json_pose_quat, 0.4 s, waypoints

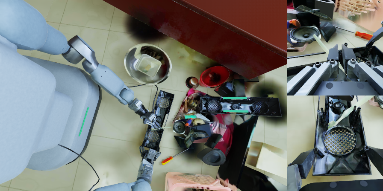R 432 -39 51, 5 70 -71, 100 -8 -1, 86. L 462 56 80, 83 -47 -28, -44 -88 16, 7. Camera 357 65 1002, -5 19 -98, 97 23 0
{"right": {"position": [0.432, -0.039, 0.051], "rotation": [0.260, -0.682, -0.626, -0.275], "gripper": 0.086}, "left": {"position": [0.462, 0.056, 0.080], "rotation": [0.200, 0.789, -0.138, 0.564], "gripper": 0.007}}

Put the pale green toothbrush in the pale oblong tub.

{"right": {"position": [0.432, -0.039, 0.052], "rotation": [0.259, -0.683, -0.626, -0.274], "gripper": 0.070}, "left": {"position": [0.481, 0.063, 0.091], "rotation": [0.177, 0.901, -0.037, 0.394], "gripper": 0.011}}
